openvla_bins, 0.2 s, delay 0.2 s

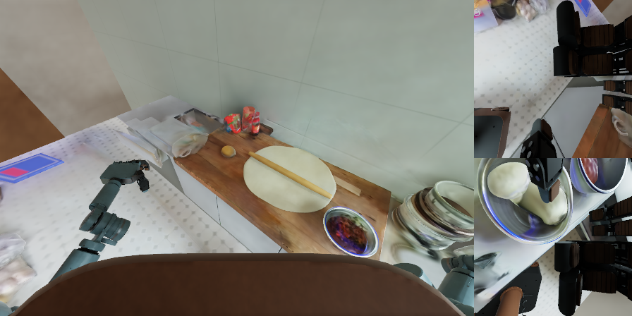R 734 545 346, -3 67 74, 24 -72 65, 73, tips -75 -65 115, -92 -147 119, -71 -165 116, -14 -82 63, 5 -92 53. L -431 109 729, -2 78 62, -50 -55 67, 110, tips -77 58 117, -102 181 108, -78 194 104, -12 82 61, 8 91 52. Base. Camera 717, 0 -71 -71

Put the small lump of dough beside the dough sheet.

128 128 128 128 128 128 133 128 128 128 128 128 128 128 128 128 128 128 128 128 128 128 128 128 128 128 128 128 194 128 128 128 128 128 128 128 128 128 128 128 128 128 128 128 125 126 132
